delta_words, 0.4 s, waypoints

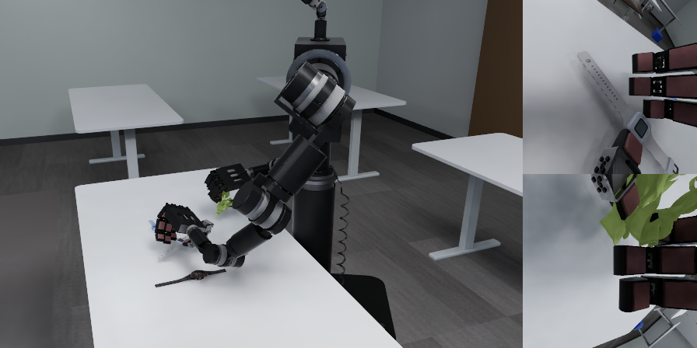R -182 872 2005, -17 69 -70, -98 -9 15, 0, tips -23 93 158, 2 97 126, -26 99 88, -23 120 66. L -319 898 1708, 19 59 79, 96 5 -27, 31, tips -22 -99 156, -19 -141 155, -40 -148 123, -38 -167 96. Base. Camera 930, 0 34 94, 100 0 0

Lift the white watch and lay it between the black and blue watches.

R tipaway 0t499500500i500500500m500500500r500500500 L down 17 away 1 tipaway 0 close 1i501499501m500499500r500499500 B500500500
